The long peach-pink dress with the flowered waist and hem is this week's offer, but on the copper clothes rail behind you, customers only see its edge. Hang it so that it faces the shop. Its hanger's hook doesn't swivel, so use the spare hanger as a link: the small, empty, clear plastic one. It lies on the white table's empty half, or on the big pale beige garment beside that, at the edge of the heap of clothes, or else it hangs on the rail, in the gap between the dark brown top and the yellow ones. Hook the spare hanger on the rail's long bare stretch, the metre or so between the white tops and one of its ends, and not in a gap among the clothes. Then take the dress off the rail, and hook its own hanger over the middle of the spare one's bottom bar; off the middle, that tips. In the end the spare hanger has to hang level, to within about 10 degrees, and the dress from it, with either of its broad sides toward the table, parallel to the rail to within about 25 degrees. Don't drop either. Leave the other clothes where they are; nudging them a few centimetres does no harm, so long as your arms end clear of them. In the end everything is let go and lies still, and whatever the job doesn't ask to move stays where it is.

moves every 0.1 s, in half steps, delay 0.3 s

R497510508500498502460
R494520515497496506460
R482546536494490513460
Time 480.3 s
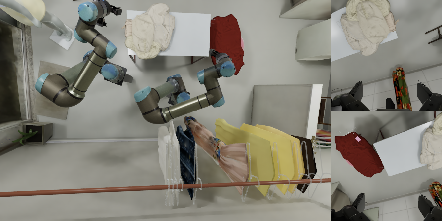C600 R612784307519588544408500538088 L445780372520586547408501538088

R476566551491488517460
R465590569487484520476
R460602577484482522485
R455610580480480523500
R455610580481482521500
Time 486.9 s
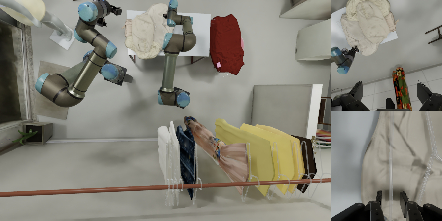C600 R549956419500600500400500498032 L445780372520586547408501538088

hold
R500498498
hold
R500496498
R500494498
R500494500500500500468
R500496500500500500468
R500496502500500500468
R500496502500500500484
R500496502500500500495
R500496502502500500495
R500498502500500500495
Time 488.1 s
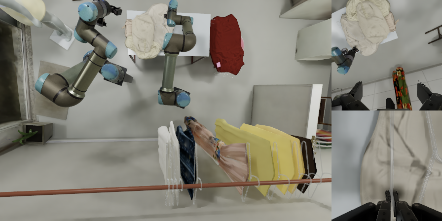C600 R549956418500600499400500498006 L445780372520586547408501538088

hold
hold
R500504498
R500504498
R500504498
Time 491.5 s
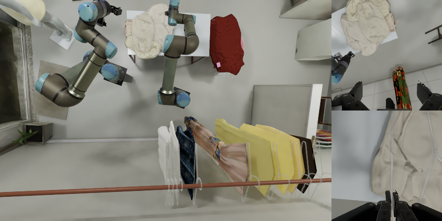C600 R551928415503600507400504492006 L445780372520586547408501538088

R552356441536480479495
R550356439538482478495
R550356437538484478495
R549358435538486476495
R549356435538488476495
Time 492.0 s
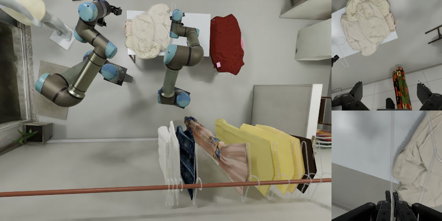C600 R561896403515593535405523478006 L445780372520586547408501538088

R547358432540488476495
R547358430540488476495
R544360428540490474495
R544360428540494474495
R542360426541496472495
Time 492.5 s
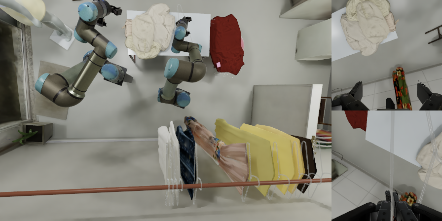C600 R571862388525573564414547479006 L445780372520586547408501538088

R542360424541496472495
R539360421539498470495
R537362421541500470495
R535362418541502470495
R535364416541504468495
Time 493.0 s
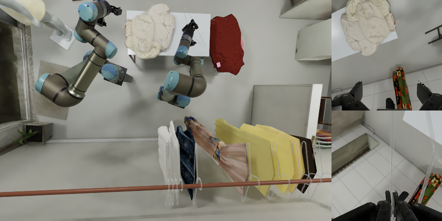C600 R580830372534542584428569494006 L445780372520586547408501538088

R534362414539506468495
R532364414540508466495
R528364411540510466495
R526366409540512464495
R525366407540514464495
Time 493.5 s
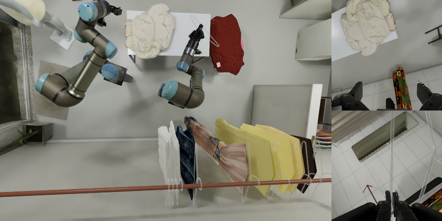C600 R587797353541503591448583521006 L445780372520586547408501538088

R523368404540514462495
R519370402540518462495
R518372400540520462495
R514372397540522462495
R512372395539522459495
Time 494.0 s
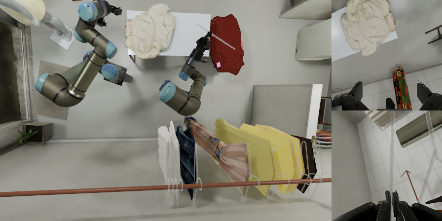C600 R592766332544462581476582552006 L445780372520586547408501538088

R509376392539524457495
R507376388539526455495
R503380387537528455495
R502380385535528455495
R498384382535530455495
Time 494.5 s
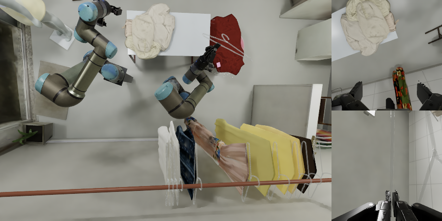C600 R594737308538426556511563577006 L445780372520586547408501538088

R494386380535530455495
R488390379533530455495
R482390378530530452495
R476392379526530451495
R470394378526530451495
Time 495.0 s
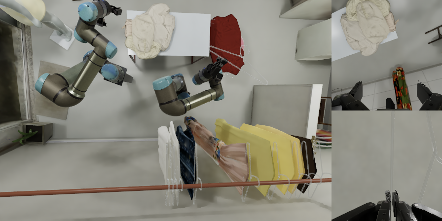C600 R593710282516404525546529584006 L445780372520586547408501538088

R464398379523530453495
R460400378521530455495
R454402378517532456495
R450404377517532458495
R442410378514534460495
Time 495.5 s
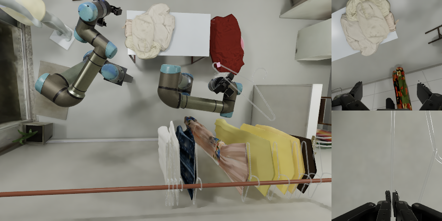C600 R587686254481402505569490572006 L445780372520586547408501538088

R438412379514534462495
R425420381514536464495
R417422382515538466495
R404432388521542469495
R395436393523544469495
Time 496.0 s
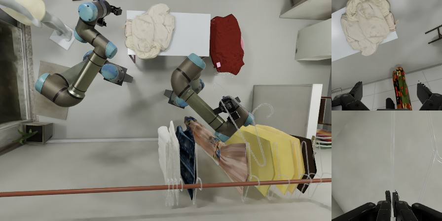C600 R573665227451413502576459550006 L445780372520586547408501538088

R379450406527548470495
R367458415529550468495
R353472433533552467495
R347478444532550462495
R340490461532548460495
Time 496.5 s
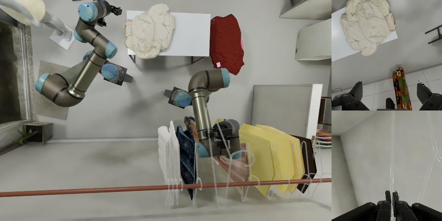C600 R550650204433426508574434515006 L445780372520586547408501538088

R339496471532546460495
R334508484533542459495
R334514490531538458495
R335526495527528456495
R336532499527524458495
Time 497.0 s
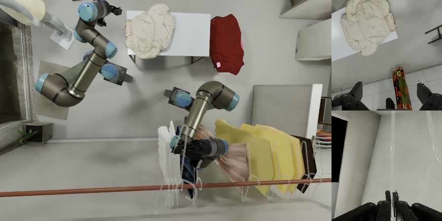C600 R515646194419445520549418471006 L445780372520586547408501538088

R337542505523516455495
R337550507521514455495
R343560508515506454495
R347566509513502455495
R351578509507496457495
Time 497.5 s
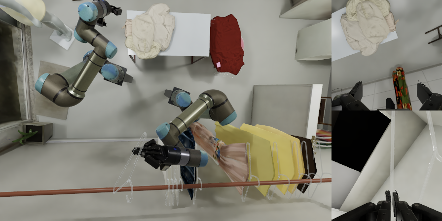C600 R479653193409470528512416446006 L445780372520586547408501538088

R355586508502494458495
R365600497493492465495
R372608490486490470495
R387620474479490481495
R394630465474490488495
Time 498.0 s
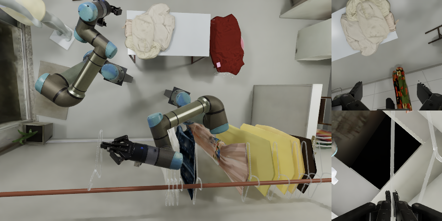C600 R445669194403500525484421441006 L445780372520586547408501538088

R413636446468492499495
R424636440463492506495
R443638422457492514495
R453636414453490517495
R468626406448488520495
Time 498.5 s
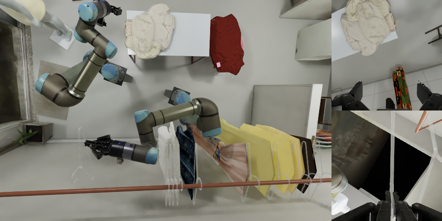C600 R422696187402514516480413455006 L445780372520586547408501538088

R476616407446488522495
R487584427457490516495
R492558450470494510495
R497526481488498502495
R497516491
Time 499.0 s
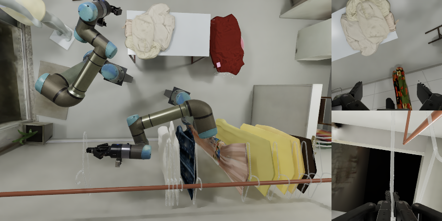C600 R414723167400503504497400491006 L445780372520586547408501538088

R498506502
R498506502
R498506502
R498506500
hold
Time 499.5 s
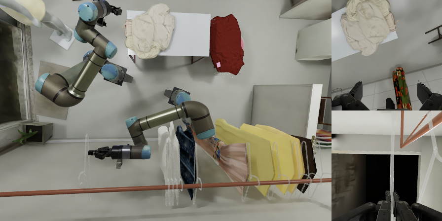C600 R414728163400500502500400500006 L445780372520586547408501538088

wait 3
R501494492
R503486482500498500495
R504476462
R506474450502496500495
R505484442
R503496444
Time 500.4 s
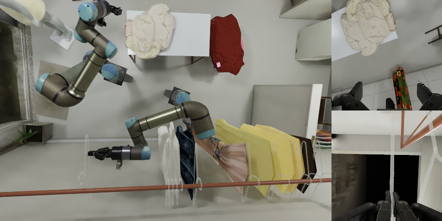C600 R414727161400501502499400500006 L445780372520586547408501538088

R500508447
R501512452
R501520466
R502524476
R502528490
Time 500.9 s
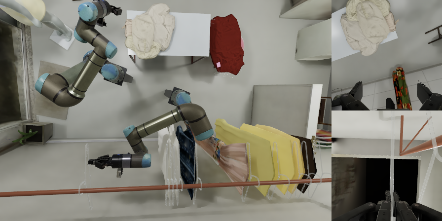C600 R414726150400501501499400499006 L445780372520586547408501538088

R501534492
R500526498
R500520498
R500508498
R500504498
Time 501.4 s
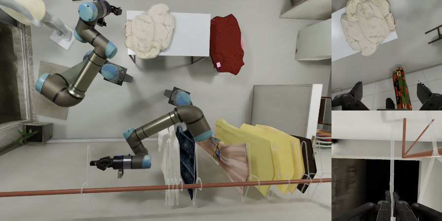C600 R414732146400500501500400499006 L445780372520586547408501538088

hold
hold
R500500498500500500525
R500500498500500500525
R500500498500500500525
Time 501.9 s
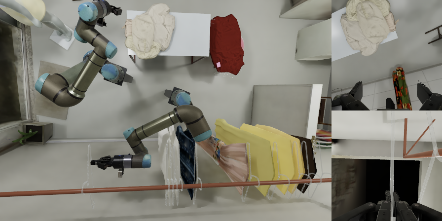C600 R414733146400500500500400499006 L445780372520586547408501538088

R502498498498500500514
hold
hold
hold
hold
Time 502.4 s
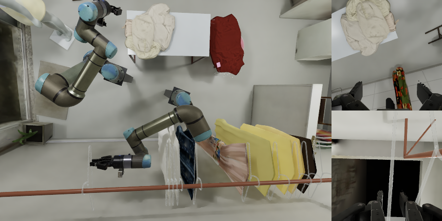C600 R414734146400501501499400499031 L445780372520586547408501538088

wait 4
R512500504
R523500506
R536494504500494502506
R536488500498488502506
R530466488495474503506
R519452483493466503500
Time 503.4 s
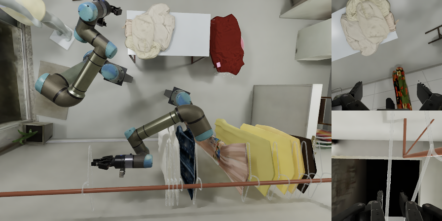C600 R417733146400500500500400500031 L445780372520586547408501538088

R518428474491454505500
R524418473491450503500
R533402483490448498500
R536394489491450495500
R546384503490454488500
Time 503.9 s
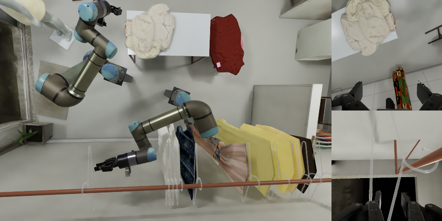C600 R424722142403497476502400505037 L445780372520586547408501538088

R555380509488456484500
R573382513486466476500
R583388511484474473500
R601406501483490469500
R610418495482498471500
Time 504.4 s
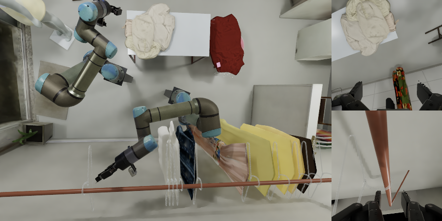C600 R434697141419500442491401513037 L445780372520586547408501538088

R624444485482506471500
R630456482482508473500
R637476481482510475500
R638480483481510477500
R640492485483508477500
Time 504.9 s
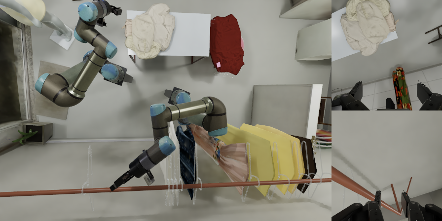C600 R459678140423509436469408525037 L445780372520586547408501538088

R640496485481506477500
R642496488481500479500
R639498489479498481500
R641502491481494481500
R643506492479492481500
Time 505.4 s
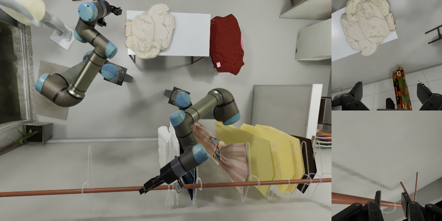C600 R491674136422514440455420540037 L445780372520586547408501538088

R640508495481486481500
R640510495481482481500
R640514499483478479500
R644518498483476477500
R641524502485474477500
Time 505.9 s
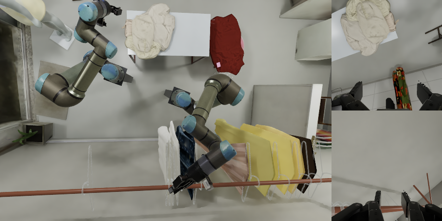C600 R523674135428515432441435548037 L445780372520586547408501538088

R641528502487472478500
R639536503489470478500
R641538504492468476500
R639544503495470477500
R637546503497470477500
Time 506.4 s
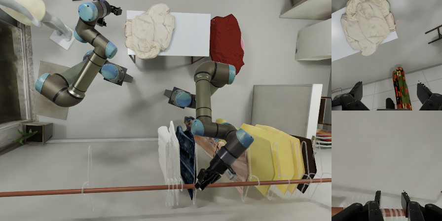C600 R555678136446516417422453542037 L445780372520586547408501538088

R635554501499472478500
R637556503499472478500
R637558505501476478500
R637558505501478480500
R635558507503482480500
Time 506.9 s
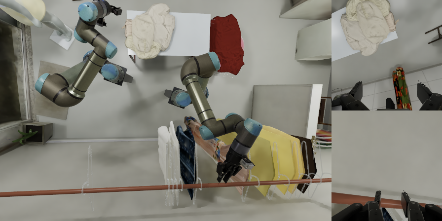C600 R587687137470520407407470523037 L445780372520586547408501538088

R634558509501484480500
R634556511503486480500
R636558511501488480500
R621552513501492482500
R607548513500494484500
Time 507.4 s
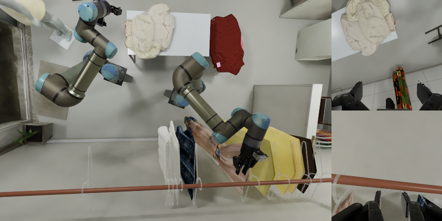C600 R617699139489524404401486508037 L445780372520586547408501538088

R571532509502496490500
R550524504501498494500
R520510501
R510506500
hold
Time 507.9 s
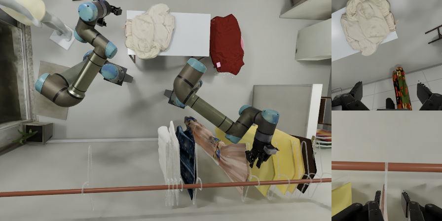C600 R640709142498526403400499502037 L445780372520586547408501538088

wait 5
R500506490
R501508482
R498514459
R498516445
R496520433
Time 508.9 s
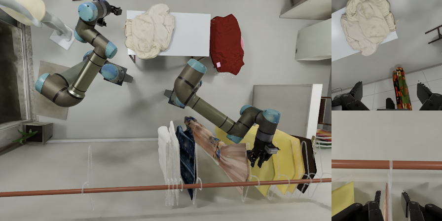C600 R642710141498526403400499502037 L445780372520586547408501538088

R496520435502500498500
R497518443
R497516453
R498508473500500500464
R498506488500502500464
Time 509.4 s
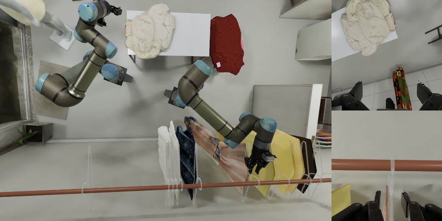C600 R642714129498526403400500502037 L445780372520586547408501538088

R498500498500502500464
R498500498500502500480
R500498500500500500494
R500498500500500500494
R500498500500500500494
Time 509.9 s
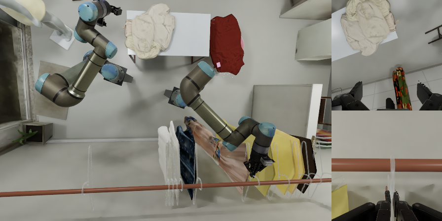C600 R642716124498527404400500503007 L445780372520586547408501538088

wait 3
R500492500
R500486500
R500470502
R500462502
R500458514
R502466527
R503476547
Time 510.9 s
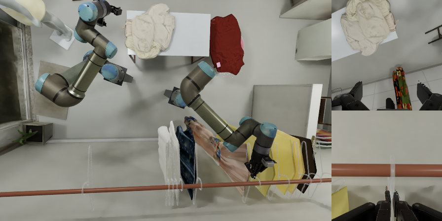C600 R642712124498527404400500502007 L445780372520586547408501538088

R501480559
R499488569
R499492573
R499496561
R500500542
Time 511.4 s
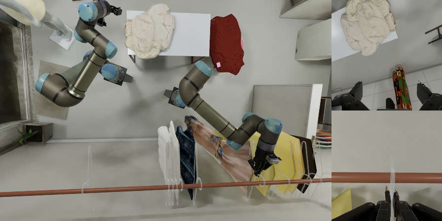C600 R642706133498527404400500502007 L445780372520586547408501538088

R499500518
R501502508
hold
hold
hold
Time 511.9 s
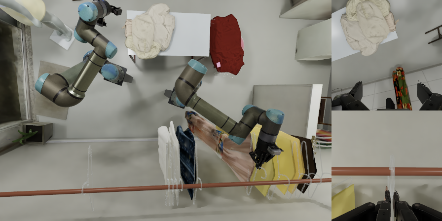C600 R642705143498527404400500502007 L445780372520586547408501538088

hold
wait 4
R498502510
R499502520
R497506544500498500494
R496508562
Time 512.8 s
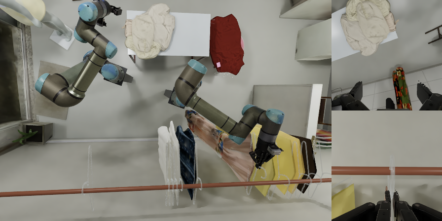C600 R642705143498527404400500503007 L445780372520586547408501538088

R494514594498494500494
R493514612498490500494
R494518633500482500494
R492518640500478500494
R493520647500472500494
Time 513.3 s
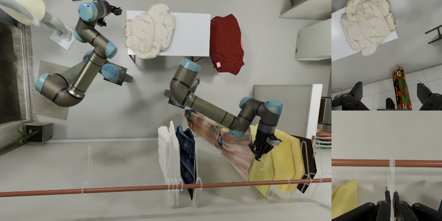C600 R642707156500526403400500500007 L445780372520586547408501538088

R493518647498470500494
R493518647500464500494
R493516649500460500494
R493514649500454500494
R493512649500454500494
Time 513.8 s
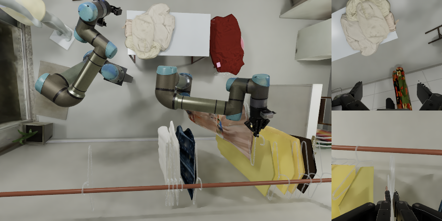C600 R640712188519526405402500480007 L445780372520586547408501538088

R491508648500452498494
R491506648500452498494
R487502650500452498494
R481500649500452500494
R473498650500454500494
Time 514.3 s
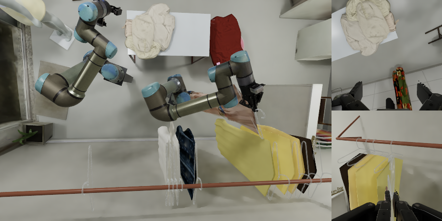C600 R639715222551526418415499447007 L445780372520586547408501538088

R467498647500454500494
R456492643500456498494
R448492640500456500494
R433486635500456500494
R425486630500456500494
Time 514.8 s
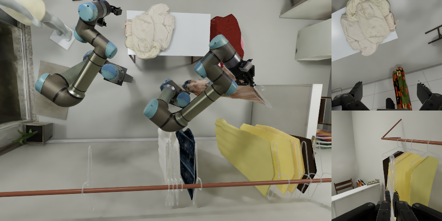C600 R633715256577526442440500420007 L445780372520586547408501538088

R409484617500456500494
R402482610500456500494
R386478596500456500494
R379480587502456500494
R369476563502454500494
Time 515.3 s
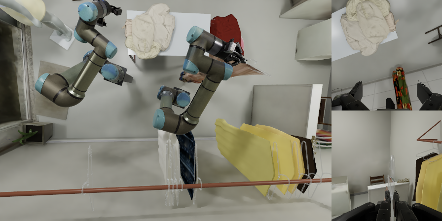C600 R617713285592526472471499404007 L445780372520586547408501538088

R363472548500454500494
R362456517500452500494
R365446499500452500494
R375434469502450500494
R382428453500450500494
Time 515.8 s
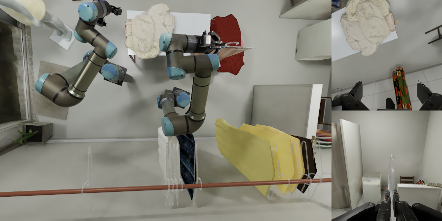C600 R588707301596526506507499400007 L445780372520586547408501538088

R393422433500446500494
R400420428500442500494
R404426426500438500494
R402432430500436500494
R392446441500434500494
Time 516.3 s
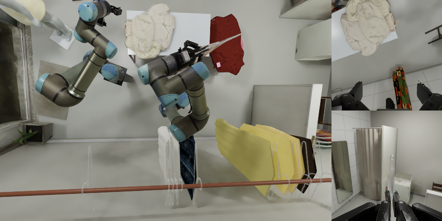C600 R561692293586526544546499411007 L445780372520586547408501538088

R383456447500434502494
R376470448500434500494
R375476442500434500494
R393492431500434500494
R415504422500434500494
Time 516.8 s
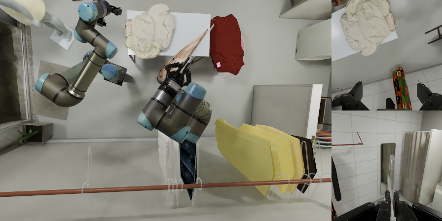C600 R536679278553526580583500445007 L445780372520586547408501538088

R452524420500436500494
R470536422500436500494
R480542432500442500494
R480540436500446500494
R466526442500452500494
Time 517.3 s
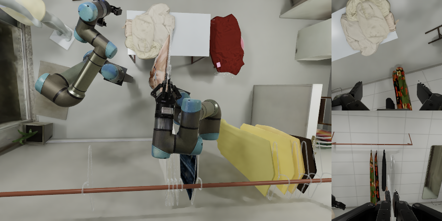C600 R516679262507526596600500493007 L445780372520586547408501538088

R454514442500452500494
R442496440500452500494
R439490438500452500494
R432490429500448500494
R429498422500444500494
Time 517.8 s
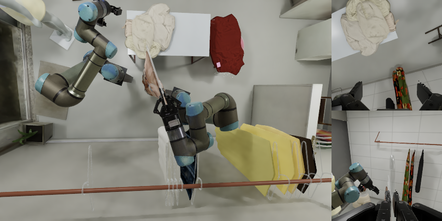C600 R509685248467526591594500534007 L445780372520586547408501538088

R428516414500438498494
R429528410500436498494
R432554402500434500494
R436570403500434502494
R440592404500440500494
